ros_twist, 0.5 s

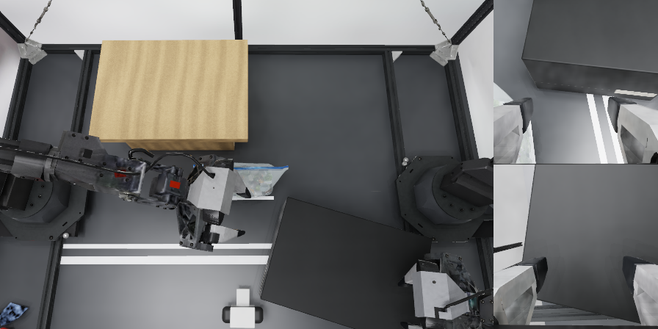R -219 -289 181, -7 40 -91, 99 -10 -12, 57. L -66 -4 222, -12 -70 -70, -98 17 0, 57. Camera -157 -16 825, 29 1 -96, 0 -100 -1

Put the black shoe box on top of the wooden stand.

right_twist: {linear: {x: -0.002, y: -0.100, z: -0.022}, angular: {x: 0.06, y: -0.21, z: -0.16}}
right_gripper: {position: 0.057}
left_twist: {linear: {x: -0.036, y: -0.030, z: -0.057}, angular: {x: 0.17, y: -0.03, z: -0.09}}
left_gripper: {position: 0.057}
